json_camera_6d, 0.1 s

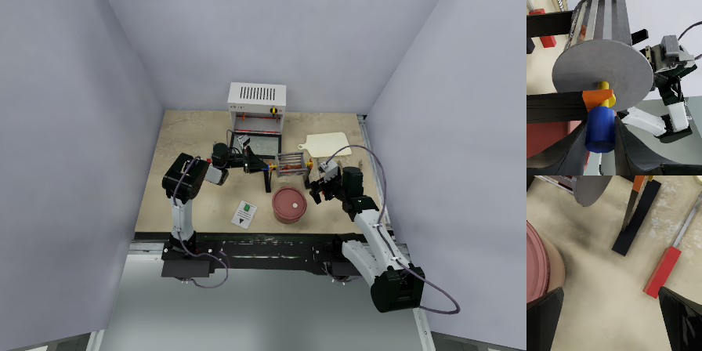R 233 48 940, -44 -30 84, 83 -48 26, 85. L 7 -37 949, 99 -8 6, 3 -34 -94, 23. Camera 979, 2 -47 -88
{"right": {"position": [0.233, 0.048, 0.940], "rotation": [-0.330, -0.820, -0.467, 0.835, -0.485, 0.262], "gripper": 0.085}, "left": {"position": [0.007, -0.037, 0.949], "rotation": [-0.101, -0.936, 0.339, 0.032, -0.343, -0.939], "gripper": 0.023}}

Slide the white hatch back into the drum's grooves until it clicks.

{"right": {"position": [0.212, 0.037, 0.916], "rotation": [-0.339, -0.806, -0.485, 0.831, -0.498, 0.246], "gripper": 0.086}, "left": {"position": [0.007, -0.038, 0.949], "rotation": [-0.102, -0.936, 0.338, 0.032, -0.343, -0.939], "gripper": 0.000}}
